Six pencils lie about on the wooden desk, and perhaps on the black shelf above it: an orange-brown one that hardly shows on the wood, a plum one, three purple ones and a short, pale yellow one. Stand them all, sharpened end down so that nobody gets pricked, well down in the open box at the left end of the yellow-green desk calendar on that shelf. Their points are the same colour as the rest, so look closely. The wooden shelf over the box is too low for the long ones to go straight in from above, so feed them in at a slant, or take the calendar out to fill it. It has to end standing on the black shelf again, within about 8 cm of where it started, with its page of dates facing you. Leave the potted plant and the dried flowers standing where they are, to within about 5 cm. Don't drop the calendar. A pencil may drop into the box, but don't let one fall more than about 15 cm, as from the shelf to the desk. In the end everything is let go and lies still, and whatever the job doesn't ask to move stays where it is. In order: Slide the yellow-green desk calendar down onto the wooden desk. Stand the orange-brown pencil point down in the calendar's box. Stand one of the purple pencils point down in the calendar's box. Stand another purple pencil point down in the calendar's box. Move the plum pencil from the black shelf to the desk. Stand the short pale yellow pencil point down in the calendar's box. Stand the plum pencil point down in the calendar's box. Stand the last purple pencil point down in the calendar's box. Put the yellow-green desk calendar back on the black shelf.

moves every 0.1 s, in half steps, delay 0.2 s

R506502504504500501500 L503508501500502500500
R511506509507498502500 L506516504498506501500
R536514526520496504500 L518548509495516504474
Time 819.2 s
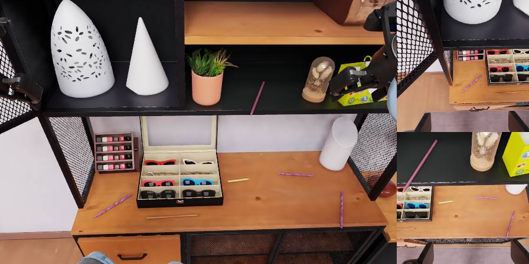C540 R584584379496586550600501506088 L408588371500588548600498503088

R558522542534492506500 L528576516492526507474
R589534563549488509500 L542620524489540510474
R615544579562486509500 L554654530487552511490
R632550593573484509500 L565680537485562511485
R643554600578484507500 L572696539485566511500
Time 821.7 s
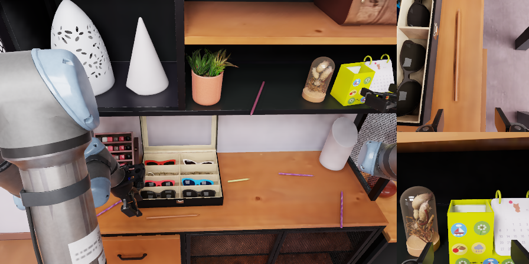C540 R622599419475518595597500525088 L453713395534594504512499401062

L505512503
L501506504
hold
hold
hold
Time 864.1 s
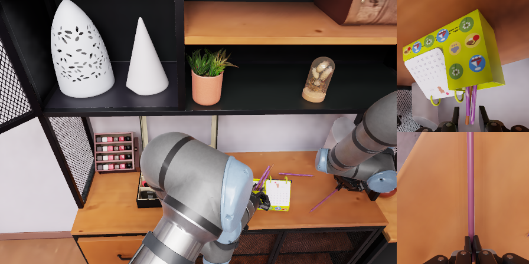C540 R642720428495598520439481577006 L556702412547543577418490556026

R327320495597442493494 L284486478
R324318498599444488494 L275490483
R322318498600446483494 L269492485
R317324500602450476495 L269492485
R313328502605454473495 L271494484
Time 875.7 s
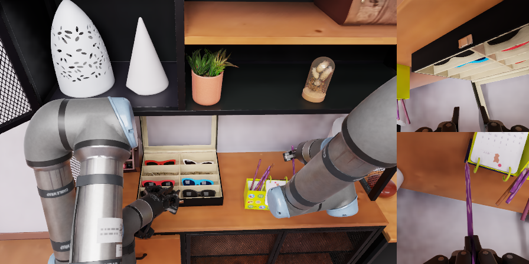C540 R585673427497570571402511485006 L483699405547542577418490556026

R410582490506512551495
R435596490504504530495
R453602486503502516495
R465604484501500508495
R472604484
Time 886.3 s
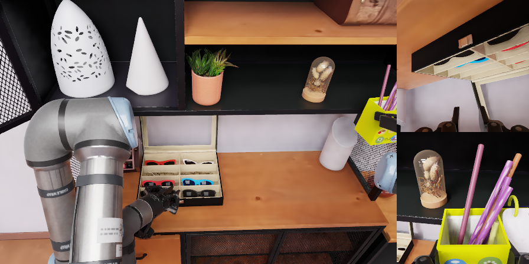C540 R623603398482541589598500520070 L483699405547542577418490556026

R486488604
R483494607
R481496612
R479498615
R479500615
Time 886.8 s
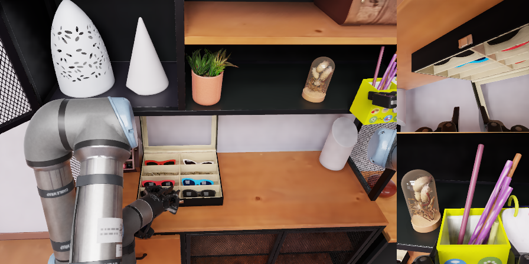C540 R622599412483541589598500519070 L483699405547542577418490556026

R481500608
R482502599
R486502583
R487502570
R490504552
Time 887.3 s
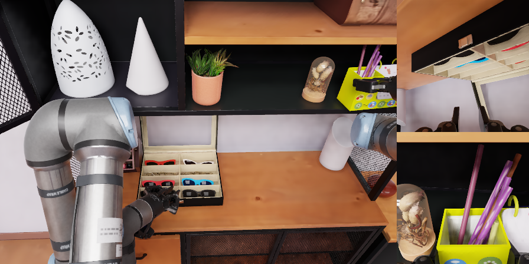C540 R619599428483541589598500519070 L483699405547542577418490556026

R494504538
R496504525
R499502517
R499502511
R500500506
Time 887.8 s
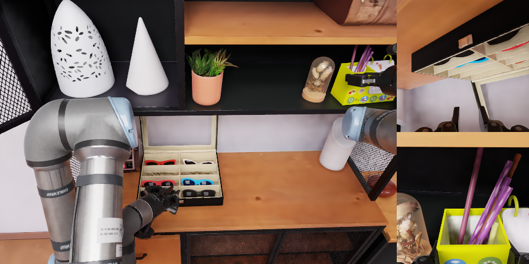C540 R617600435483541589598500519070 L483699405547542577418490556026

R501500504500500500514
R501500504500500500513
R501500504500500500513
R501500502500500500513
R501500502500500500510
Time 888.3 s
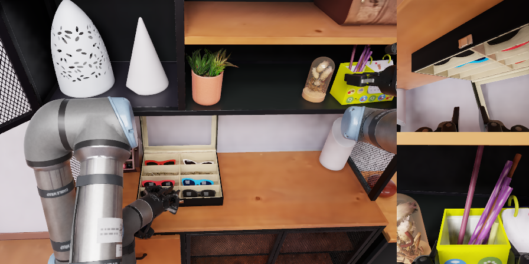C540 R617600436483541590598500519071 L483699405547542577418490556026

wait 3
R500500494
R501500489
R506500473
R510500454
R519500426
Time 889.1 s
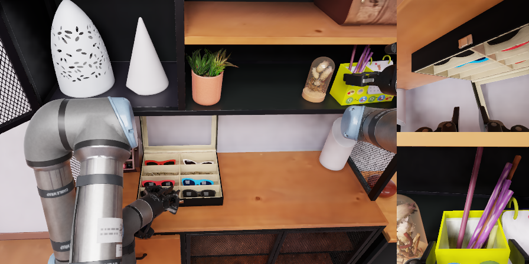C540 R617600436483541590598500519083 L483699405547542577418490556026

R526500403
R542500378
R553502362
R557502363
R557502367
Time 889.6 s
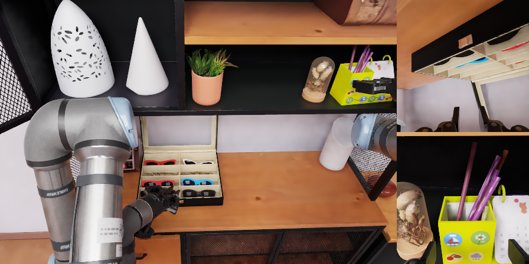C540 R621600425483541590598500519083 L483699405547542577418490556026

R545502394
R535502421
R521502449
R511502469
R505502484
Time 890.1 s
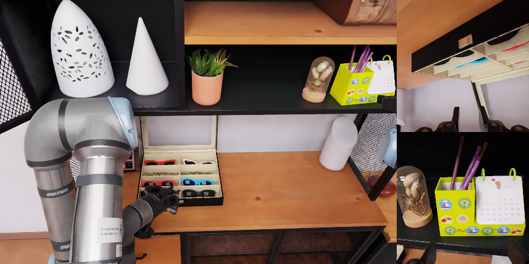C540 R628600408483541590598500519083 L483699405547542577418490556026

R501502491
R500502494
R501502496
hold
hold
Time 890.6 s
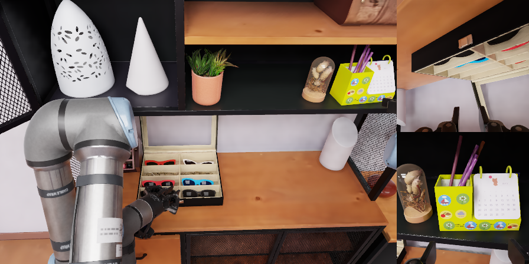C540 R630600405483541590598500519083 L483699405547542577418490556026

hold
hold
hold
hold
hold
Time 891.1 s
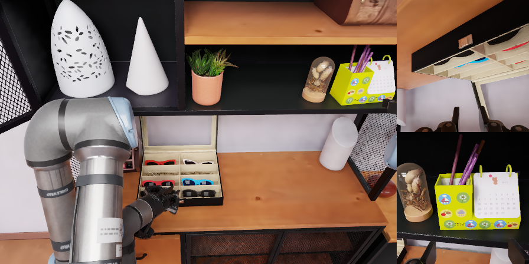C540 R630600404483541590598500519083 L483699405547542577418490556026

hold
hold
hold
hold
hold
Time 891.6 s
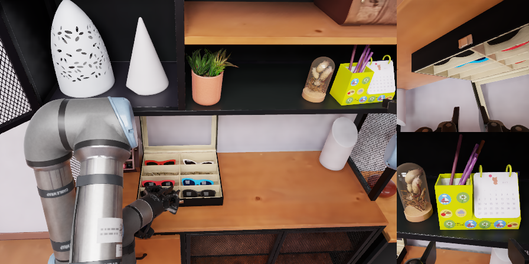C540 R630600404483541590598500519083 L483699405547542577418490556026

hold
hold
hold
hold
hold
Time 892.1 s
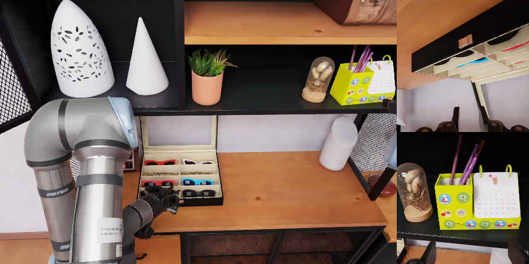C540 R630600404483541590598500519083 L483699405547542577418490556026

done
